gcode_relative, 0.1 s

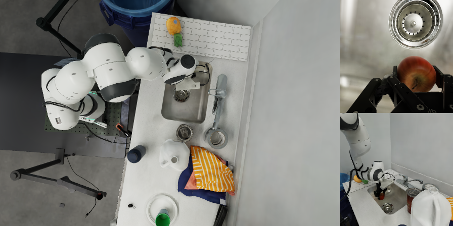R 516 220 -77, -2 0 -100, -99 -16 2, 63. Camera 468 -71 1131, -2 6 -100, 100 7 -1

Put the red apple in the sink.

G91 G1 X0.3 Y0.2 Z-5.1 A0.0 B0.0 C0.0 S23.3
